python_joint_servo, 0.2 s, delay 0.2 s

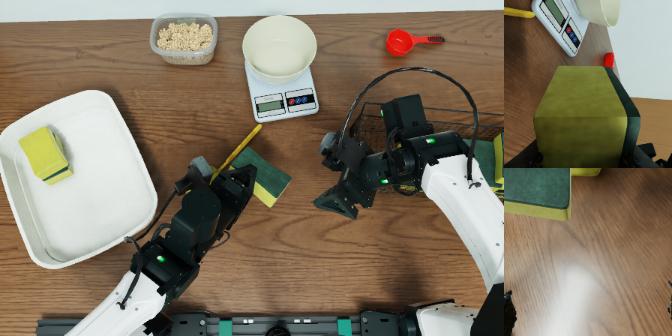R joints 12 84 58 -51 -42 -44, 259 -85 163, 4 70 -72, 87 -38 -32, 90. L joints -37 55 22 9 -4 -84, 272 64 175, 78 -47 -42, 28 -34 90, 28. Camera 17 26 915, 34 3 -94, -1 -100 -4
right.servo_j([0.206, 1.471, 1.013, -0.888, -0.741, -0.773])
right.gripper.move(0.090)
left.servo_j([-0.646, 0.960, 0.378, 0.165, -0.076, -1.462])
left.gripper.move(0.028)

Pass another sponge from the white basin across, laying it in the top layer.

right.servo_j([0.230, 1.517, 1.061, -0.880, -0.774, -0.764])
right.gripper.move(0.091)
left.servo_j([-0.860, 1.360, 0.257, 0.742, -0.443, -1.674])
left.gripper.move(0.025)
